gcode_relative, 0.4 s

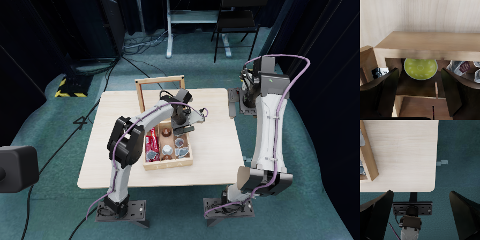R 277 -275 298, 43 -1 -90, -1 -100 1, 86. L 365 -32 66, 12 -32 -94, -99 -9 -9, 65. Camera -133 -29 884, 56 0 -83, -3 -100 -1

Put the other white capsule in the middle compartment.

T1 G91 G1 X0.0 Y0.0 Z0.0 A0.0 B0.0 C0.0 S86.9
T2 G91 G1 X0.6 Y0.9 Z-15.7 A-0.1 B-0.4 C0.1 S61.2
